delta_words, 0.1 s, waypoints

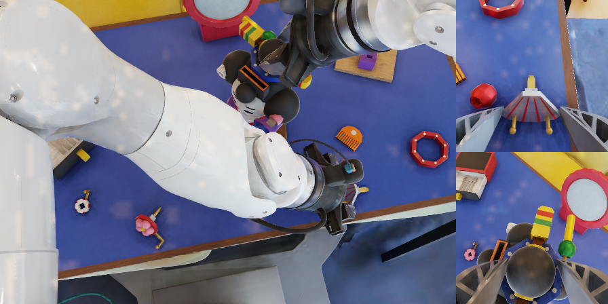R 69 597 364, -49 82 29, 50 0 87, 45. L 202 810 218, 60 79 13, 22 0 -98, 53. Camera 1036, 0 94 34, 100 0 0

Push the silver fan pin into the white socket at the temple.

R right 0 tipaway 0 close 45 L left 9 up 37 near 12 tipaway 0 close 41
